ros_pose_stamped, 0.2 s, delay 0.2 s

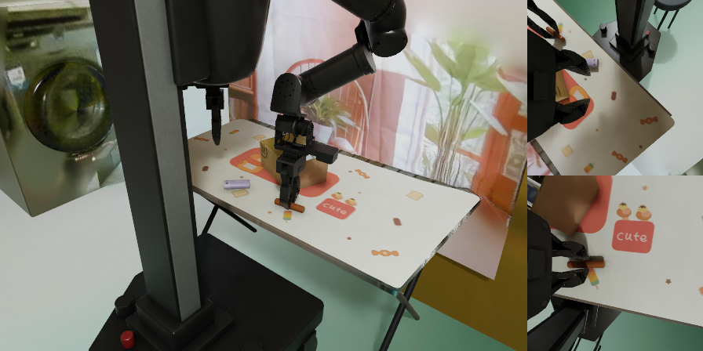R 145 -143 15, 0 0 -100, -99 -17 0, 20. L 160 171 127, 0 0 -100, 71 71 0, 57. Camera -644 -723 672, 66 57 -50, 65 -76 0
right_pose: {position: {x: 0.1448, y: -0.1433, z: 0.0149}, orientation: {x: 0.764, y: -0.645, z: -0.003, w: 0.000}}
right_gripper: {position: 0.0203}
left_pose: {position: {x: 0.1596, y: 0.1711, z: 0.1274}, orientation: {x: -0.384, y: -0.923, z: -0.001, w: 0.002}}
left_gripper: {position: 0.0568}

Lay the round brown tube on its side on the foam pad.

right_pose: {position: {x: 0.1505, y: -0.1417, z: 0.0623}, orientation: {x: 0.747, y: -0.665, z: 0.020, w: -0.008}}
right_gripper: {position: 0.0090}
left_pose: {position: {x: 0.1595, y: 0.1712, z: 0.1274}, orientation: {x: -0.384, y: -0.923, z: -0.001, w: 0.002}}
left_gripper: {position: 0.0570}
